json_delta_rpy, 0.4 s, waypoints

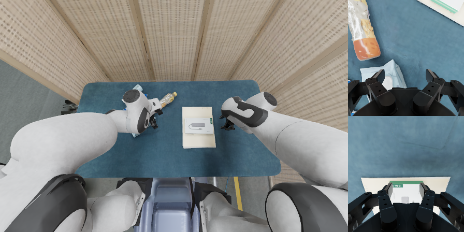R 476 -261 97, -3 25 -97, -99 -11 0, 55. L 439 174 98, 4 -11 -99, -84 -54 3, 85. Camera 199 10 870, 34 5 -94, 12 -99 0

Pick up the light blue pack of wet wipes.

{"right": {"position": {"x": 0.1, "y": -0.1, "z": 0.0}, "rotation": {"roll": 0.1, "pitch": 0.0, "yaw": 0.0}}, "left": {"position": {"x": -2.3, "y": 104.6, "z": -11.7}, "rotation": {"roll": 5.8, "pitch": 2.1, "yaw": 15.6}, "grip": 0.99}}
